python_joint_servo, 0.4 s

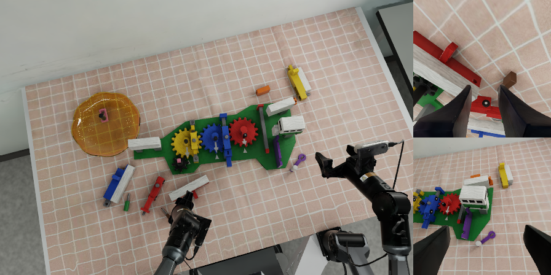R joints -16 50 -47 22 48 -20, 257 -308 261, 72 7 -69, -3 -99 -13, 92. L joints -38 85 -45 17 45 77, 239 169 76, 27 11 -96, -77 62 -15, 33. Camera 167 97 1180, 25 -7 -97, -27 -96 0
right.servo_j([-0.279, 0.876, -0.815, 0.379, 0.830, -0.343])
right.gripper.move(0.092)
left.servo_j([-0.657, 1.487, -0.777, 0.302, 0.790, 1.348])
left.gripper.move(0.033)

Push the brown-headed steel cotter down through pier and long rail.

right.servo_j([-0.289, 0.855, -0.795, 0.331, 0.810, -0.280])
right.gripper.move(0.091)
left.servo_j([-0.602, 1.423, -0.642, 0.266, 0.756, 1.781])
left.gripper.move(0.034)
